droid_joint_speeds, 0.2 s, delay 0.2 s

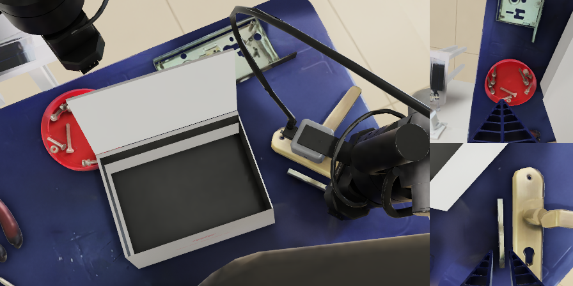R joints -70 -63 96 -115 -54 44 -63, 306 -159 61, 16 25 -96, 84 -55 0, 21. L joints -72 40 -49 -65 70 88 113, 483 163 178, 5 -9 -99, -86 -50 0, 0. Camera 131 30 905, 28 -3 -96, -12 -99 0

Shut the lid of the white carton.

[-0.21, -0.33, -0.04, -0.37, -0.24, 0.12, -0.06, 0.42, 0.03, -0.07, 0.21, 0.12, 0.30, -0.04, 0.03, 1.00]
